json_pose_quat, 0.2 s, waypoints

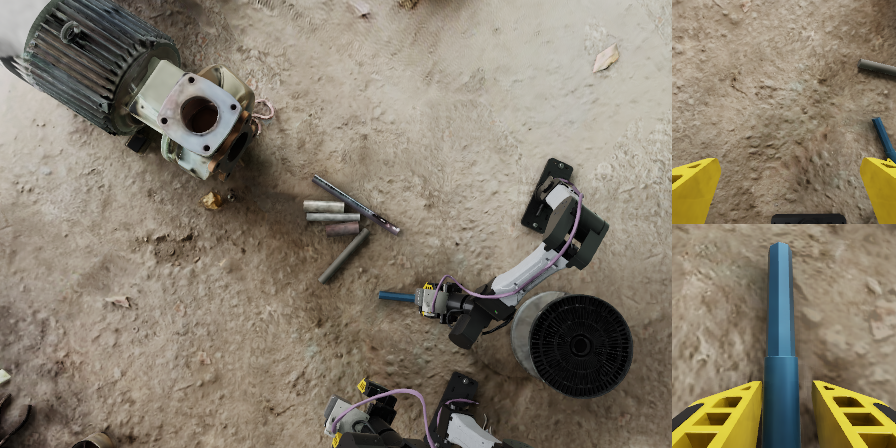R 181 76 24, 61 18 -77, 33 -94 4, 33. L 272 352 311, 47 0 -88, -2 -100 -1, 94. Camera 422 111 1404, 4 -8 -100, -90 -43 0
{"right": {"position": [0.181, 0.076, 0.024], "rotation": [0.038, -0.927, -0.162, -0.337], "gripper": 0.033}, "left": {"position": [0.272, 0.352, 0.311], "rotation": [0.003, -0.970, 0.013, -0.244], "gripper": 0.094}}

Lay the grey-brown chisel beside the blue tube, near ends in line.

{"right": {"position": [0.196, 0.081, 0.070], "rotation": [0.064, -0.923, -0.191, -0.327], "gripper": 0.032}}
